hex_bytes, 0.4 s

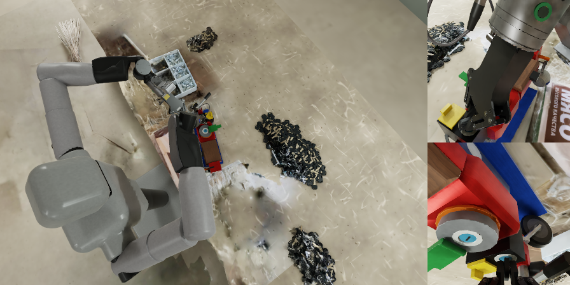R -48 907 348, 16 87 46, -94 -1 35, 7. L -121 901 353, 62 58 -53, -65 0 -76, 0. Camera 1046, 1 97 24, 100 -1 0

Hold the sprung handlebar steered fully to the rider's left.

8008138049B97FFB14FFF800800800800800800FFF
